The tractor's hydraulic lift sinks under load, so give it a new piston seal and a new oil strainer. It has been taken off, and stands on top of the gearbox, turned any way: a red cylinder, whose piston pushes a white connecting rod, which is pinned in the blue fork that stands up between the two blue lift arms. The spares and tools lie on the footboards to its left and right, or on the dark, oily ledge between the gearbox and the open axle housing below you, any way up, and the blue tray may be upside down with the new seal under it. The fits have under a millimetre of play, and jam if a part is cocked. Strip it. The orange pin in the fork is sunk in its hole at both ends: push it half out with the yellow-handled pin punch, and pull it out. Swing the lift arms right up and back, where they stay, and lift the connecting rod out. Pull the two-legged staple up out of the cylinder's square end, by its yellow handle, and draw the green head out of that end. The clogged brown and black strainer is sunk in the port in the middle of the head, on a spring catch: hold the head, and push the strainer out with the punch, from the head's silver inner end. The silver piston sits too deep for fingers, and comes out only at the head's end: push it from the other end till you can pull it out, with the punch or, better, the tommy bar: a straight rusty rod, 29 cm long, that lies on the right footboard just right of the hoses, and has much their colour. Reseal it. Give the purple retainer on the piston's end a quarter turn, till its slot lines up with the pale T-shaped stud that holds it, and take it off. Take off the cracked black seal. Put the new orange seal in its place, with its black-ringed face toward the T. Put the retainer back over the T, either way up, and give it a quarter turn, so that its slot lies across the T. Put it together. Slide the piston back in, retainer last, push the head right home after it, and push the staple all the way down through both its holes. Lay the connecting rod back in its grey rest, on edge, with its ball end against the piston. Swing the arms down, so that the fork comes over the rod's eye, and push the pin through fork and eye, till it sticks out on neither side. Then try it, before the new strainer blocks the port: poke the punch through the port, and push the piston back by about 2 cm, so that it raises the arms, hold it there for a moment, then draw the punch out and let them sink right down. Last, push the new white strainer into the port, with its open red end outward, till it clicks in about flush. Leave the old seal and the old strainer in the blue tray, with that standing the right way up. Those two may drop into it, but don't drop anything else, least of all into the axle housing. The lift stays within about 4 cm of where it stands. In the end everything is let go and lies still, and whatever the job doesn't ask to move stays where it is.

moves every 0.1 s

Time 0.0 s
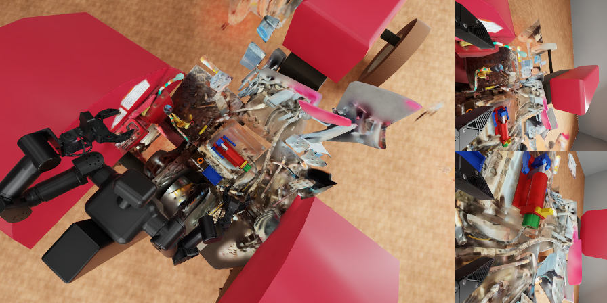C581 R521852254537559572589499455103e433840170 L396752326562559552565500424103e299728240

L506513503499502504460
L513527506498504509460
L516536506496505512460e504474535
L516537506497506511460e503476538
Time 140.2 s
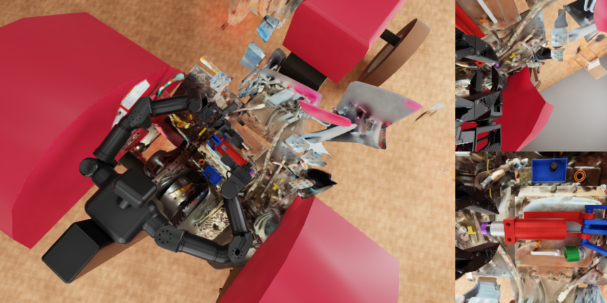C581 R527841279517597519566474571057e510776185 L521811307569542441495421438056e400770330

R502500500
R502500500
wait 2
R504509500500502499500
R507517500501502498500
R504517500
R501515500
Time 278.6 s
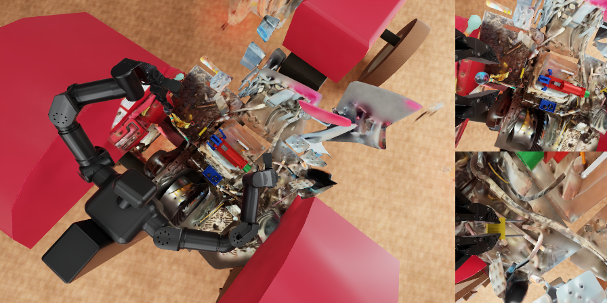C581 R564850267523597499597478513020e511774201 L436777354522597487458497409052e350717325

R481469520486489494490
R481468520486489493490
R479469519485489494490
R479469518485490493490
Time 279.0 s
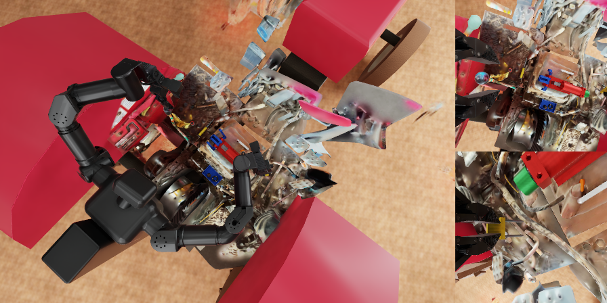C581 R555839273531594482592476532020e509763215 L436777354522597487458497409052e350717325

R480469517485490493490
R478471517484490494490
R478472516484491494490
R477474515484491494490
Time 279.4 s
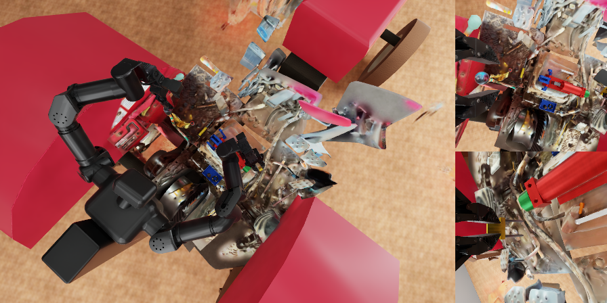C581 R546830278539586468586479547020e504753228 L436777354522597487458497409052e350717325

R476477514484491494490
R475479513483491495490
R475484511484491496490e468477534
R479489509487492497490e470481528
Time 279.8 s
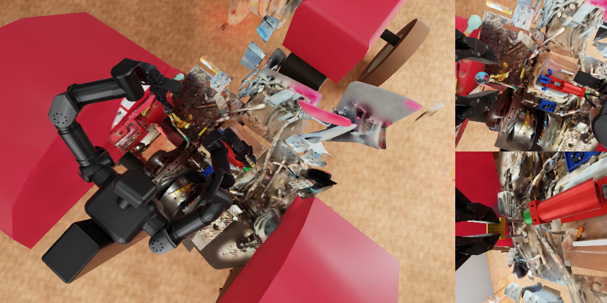C581 R534823283549574453577489563020e492744243 L436777354522597487458497409052e350717325

R484490508490493497490
R486497504493496499490
R488502503494497500490
R489503502495497500490
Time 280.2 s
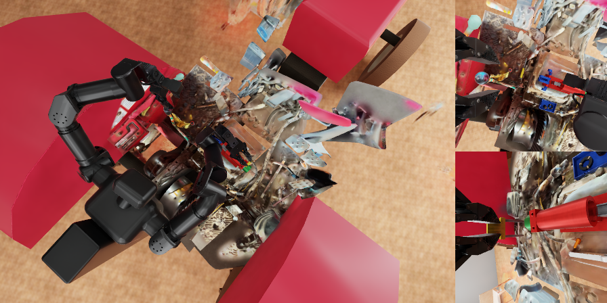C581 R529822285553568449573494568020e485742249 L436777354522597487458497409052e350717325

R491503502496497500490e487496510
R493503501496498500490e488496509
R495499503497498499490
R495500501498498500490
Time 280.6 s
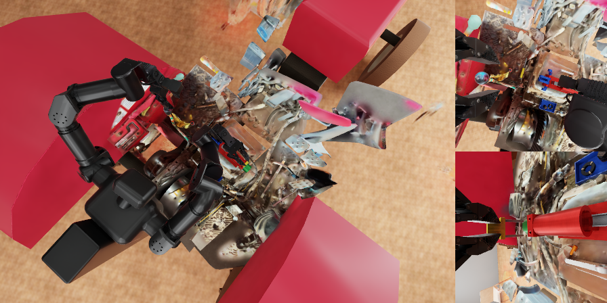C581 R526823285554566447571498570020e482741252 L436777354522597487458497409052e350717325

R495502501498498500490
R495502502497498500490
R496501502
R498500501
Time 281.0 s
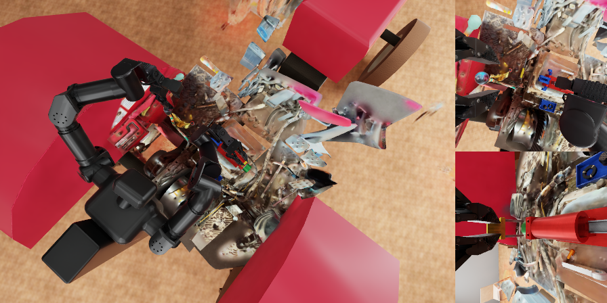C581 R524824286555564447570500572020e481742253 L436777354522597487458497409052e350717325

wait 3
R500502500501500501490
R500505500502499502490
R500507500503499503490
R499506499503500503490
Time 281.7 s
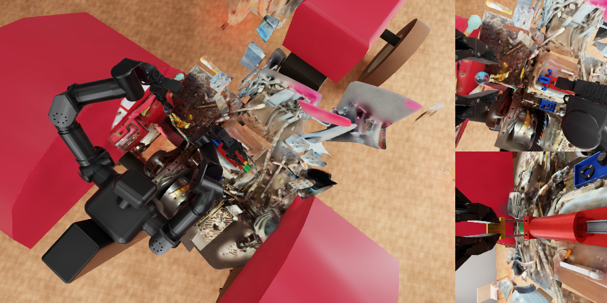C581 R525825285554567449569500572020e483742252 L436777354522597487458497409052e350717325

R499505499
R499506500
R499507501
R499505501
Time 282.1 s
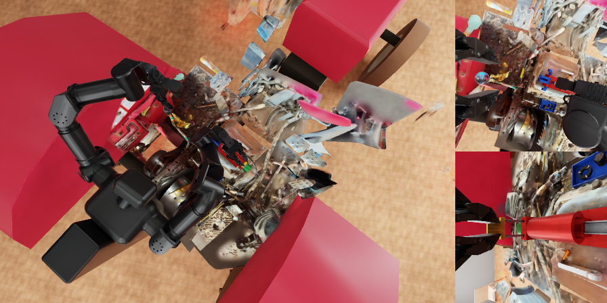C581 R525827285553567449569500572020e484743251 L436777354522597487458497409052e350717325

R499504501
R499505502
R499506501
R500504501
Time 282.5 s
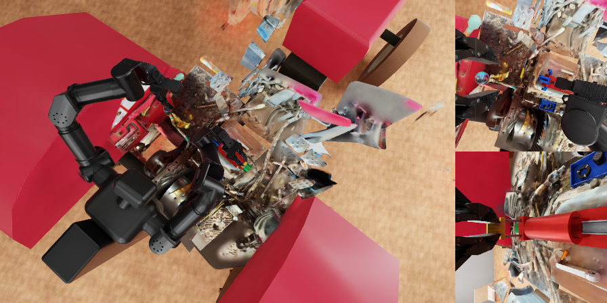C581 R524829285553568449569500572020e484744252 L436777354522597487458497409052e350717325

R500504501
R500506501
R500507501
R500504501
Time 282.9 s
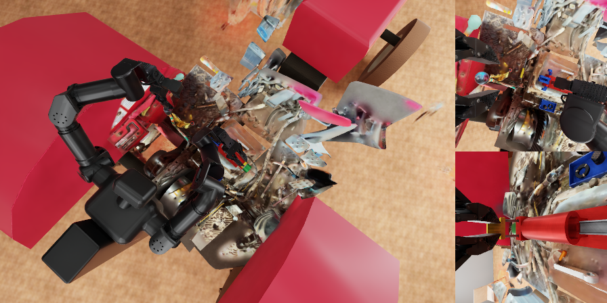C581 R524831285553568449569500572020e484745252 L436777354522597487458497409052e350717325

R500504501
R500505501
R500506501
R500504501
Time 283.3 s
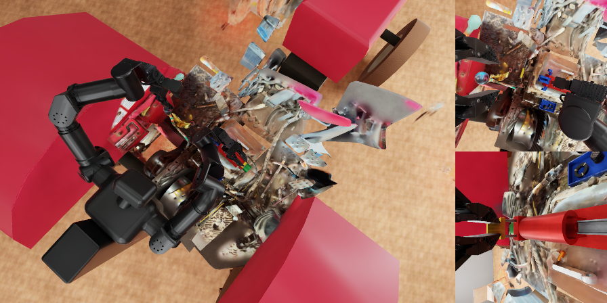C581 R524832285553568449569500572020e484747253 L436777354522597487458497409052e350717325

R500505500
R500507500
R500508500
R500505500
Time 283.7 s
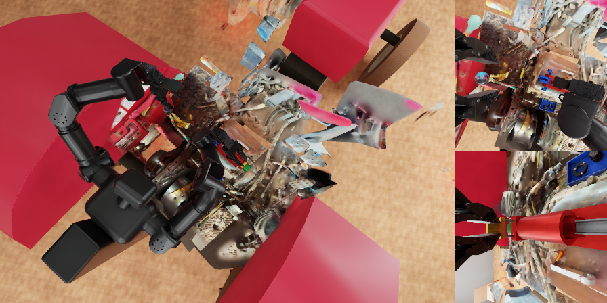C581 R524834285553568449569500572020e484748253 L436777354522597487458497409052e350717325

R500500500
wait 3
R500503500
R500505500
R500506500
R500508500
R500500500
